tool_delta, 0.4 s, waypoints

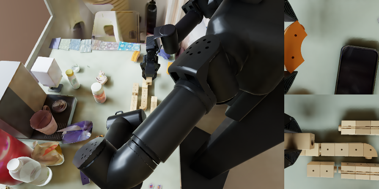R 44 905 687, -1 100 1, -100 -1 7, 33. L -37 937 297, -1 99 12, -99 0 -13, 96. Camera 986, 0 85 53, 100 0 0

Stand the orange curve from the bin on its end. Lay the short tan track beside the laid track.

R541451522502501501489 L483524506500457499494
